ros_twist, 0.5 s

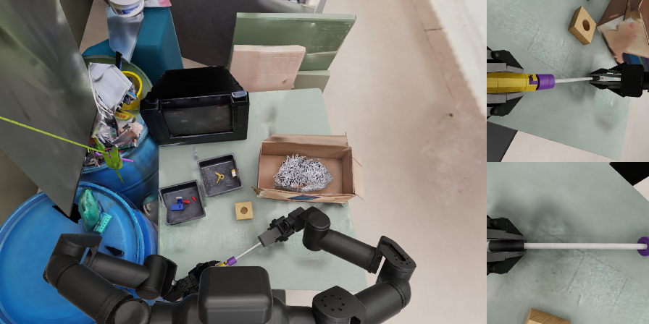R 294 -145 20, -11 28 -95, 83 55 7, 16. L 157 61 63, 36 -61 -71, -86 -51 0, 26. Camera 76 -7 1314, 38 -1 -92, 2 -100 2

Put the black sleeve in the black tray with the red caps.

right_twist: {linear: {x: 0.078, y: -0.115, z: 0.001}, angular: {x: -0.08, y: -0.06, z: -0.01}}
right_gripper: {position: 0.000}
left_twist: {linear: {x: 0.000, y: 0.000, z: 0.000}, angular: {x: 0.00, y: 0.00, z: 0.00}}
left_gripper: {position: 0.000}
